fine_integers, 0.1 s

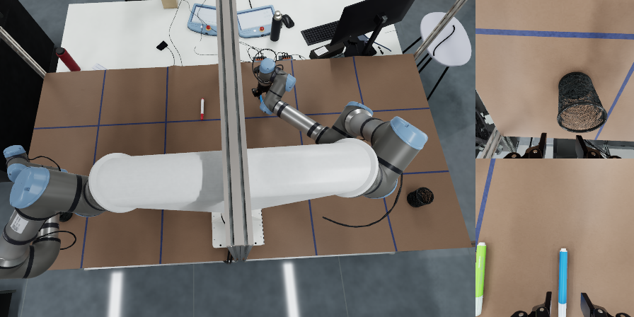R 700 -196 73, 5 1 -100, 14 -99 0, 44. L 114 956 152, -60 1 -80, -2 -100 0, 44. Camera -250 -5 1615, 35 -1 -94, -6 -100 -1
70038,-19567,7256,-31261,-2264,-726,4380,11362,95615,15167,-29767,214,9825,4409

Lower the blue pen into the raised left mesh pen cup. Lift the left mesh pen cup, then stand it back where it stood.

70134,-19118,7186,-31253,-2343,-724,4426,11362,95615,15167,-29767,214,9825,4386
